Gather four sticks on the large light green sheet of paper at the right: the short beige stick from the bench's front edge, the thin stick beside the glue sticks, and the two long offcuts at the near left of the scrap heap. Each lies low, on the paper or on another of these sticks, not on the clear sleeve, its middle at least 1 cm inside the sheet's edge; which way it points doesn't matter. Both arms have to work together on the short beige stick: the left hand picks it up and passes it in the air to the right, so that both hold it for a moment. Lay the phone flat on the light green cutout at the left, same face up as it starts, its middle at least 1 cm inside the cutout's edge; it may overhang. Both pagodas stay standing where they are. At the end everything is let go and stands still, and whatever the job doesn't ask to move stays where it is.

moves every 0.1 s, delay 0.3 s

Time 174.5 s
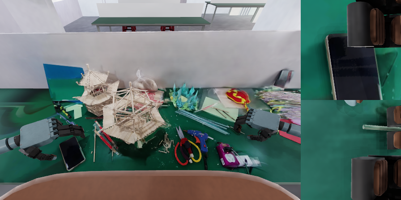C544 R625645332506599487541486410035e657592242 L401634309499600497558503582119e355614223 E500545

R494505505500500500492
R494505506500500500493
R494505505500500500490
R494505505500500500493
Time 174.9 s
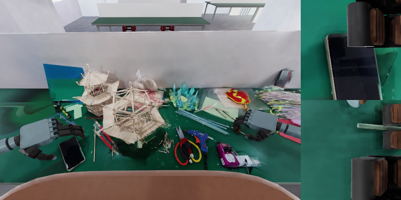C544 R624647332505599487541487410025e656594243 L401634309499600497558503582119e355614223 E500545

R495504504500500500494
R495504504
R497503502
hold
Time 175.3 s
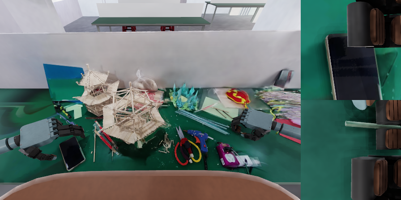C544 R621649335505599487541487410009e655595245 L401634309499600497558503582119e355614223 E500545

R501495500
R500489500
R500481501
R501476500
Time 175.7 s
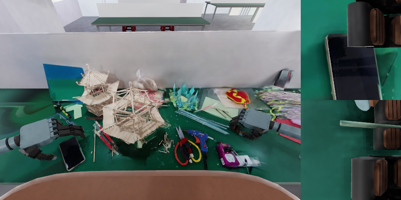C544 R620649335505599488541487410006e654595246 L401634309499600497558503582119e355614223 E500545

R501485500
R501497500
hold
hold
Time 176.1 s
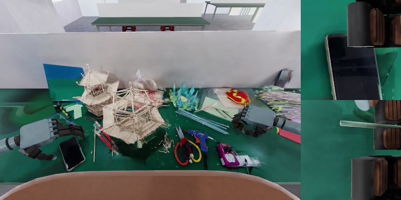C544 R620643335505599487541486410006e656592244 L401634309499600497558503582119e355614223 E500545

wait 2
R498500508500503500500
R497500515500506500500
R493499527500510500500
R490499537500515500500
R487499543501517500500
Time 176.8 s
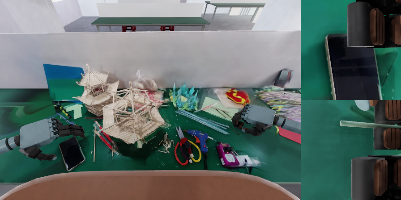C544 R620642338505599487538486408006e656593245 L401634309499600497558503582119e355614223 E500545

R487499544500517500500
R488502537500514501500
R490504530501511500500
R493509517500506500500
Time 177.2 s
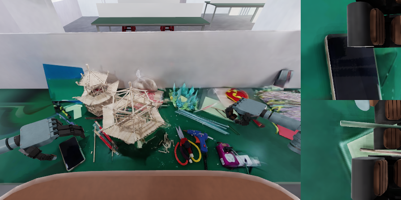C544 R617642354503599486515486402006e653597249 L401634309499600497558503582119e355614223 E500545

R497512506
R499511502
R499507500
R503500495500501500517
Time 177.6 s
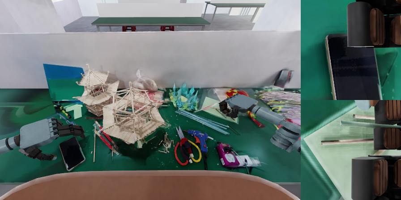C544 R614644364501599486503486401006e647601254 L401634309499600497558503582119e355614223 E500545

R505494490500501500517
R507493487500500500524
R508494486500500500517
R508496486500500500525
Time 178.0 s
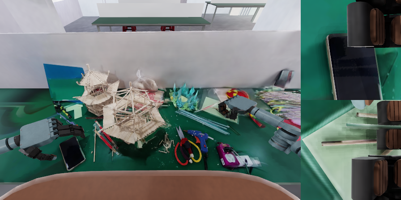C544 R614646363501599486502486401012e646602254 L401634309499600497558503582119e355614223 E500545

R507497486500500500519
R507497487500500500526
R507497487500500500519
R506494489500500500516
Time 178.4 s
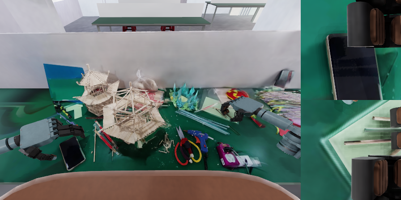C544 R617643357500599486502486401048e650600247 L401634309499600497558503582119e355614223 E500545

R505492492500500500509
R503494497500500500505
R501499499
hold
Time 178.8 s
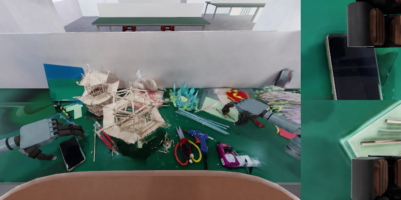C544 R619641353500599486502486401073e653599243 L401634309499600497558503582119e355614223 E500545

hold
R500494496 L500503500
R499487492 L500506500
R502477482 L499513500500499501490
R504469474 L499517501500499501490
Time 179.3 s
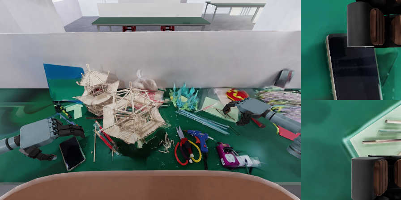C544 R620639352500599486502486401077e654597241 L401634309499600497558503582119e356614223 E500545

R511472467 L499519500500499500492
R517477461 L499519501
R521483456 L500517500
R523487454 L500515500
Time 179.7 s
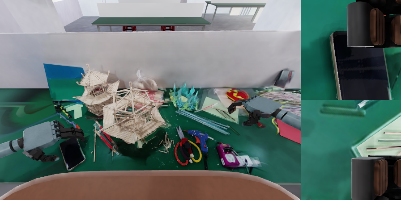C544 R621628343500599487502487401077e659590233 L401639310498600497557503582108e357615223 E500545

R524489456 L500511500
R522490458 L500507500
R516494469 L500504501500500500486
R510497479 L499502500501500501486
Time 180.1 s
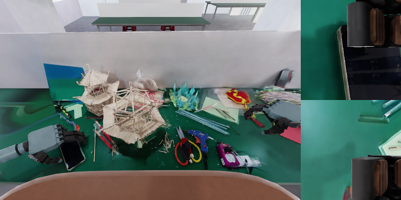C544 R630620325500599487502487401077e663580216 L401646310498600497557503582104e360617222 E500545

R505498490 L499499500501500500486
R502500497 L498500501501500501492
hold
hold
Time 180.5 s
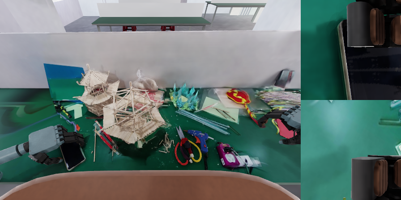C544 R635617314500599486502486401077e662574205 L401646309500600496557503582087e360617223 E500545

hold
hold
hold
L500500500500500500478
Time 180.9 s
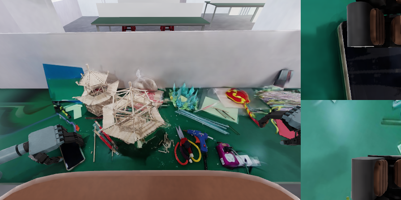C544 R636617314500599486502486401077e662574204 L400646309498600497557503582080e360617223 E500545

L500500500500500500478
L500501499500500500489
L500501500500500500489
L500500500500500500489
hold
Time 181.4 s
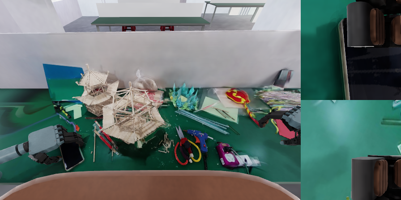C544 R636617314500599486502486401077e662574204 L400646309498600497557503582078e360617223 E500545

hold
L500497500
L500493500
L500487500
L500483500
L500482500
L500482500
